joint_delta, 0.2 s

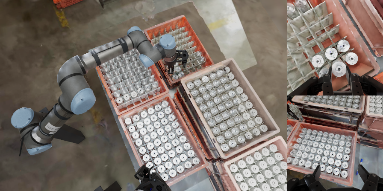R joints -71 -52 -111 -76 82 16, 375 -362 420, 52 2 -85, 0 -100 -2, 88. L joints -97 -143 -42 -75 83 36, 847 32 119, 15 -14 -98, -70 -72 0, 35. Camera 370 -273 1265, 19 24 -95, 78 -63 0

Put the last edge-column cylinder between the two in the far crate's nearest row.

L500499491509500500465
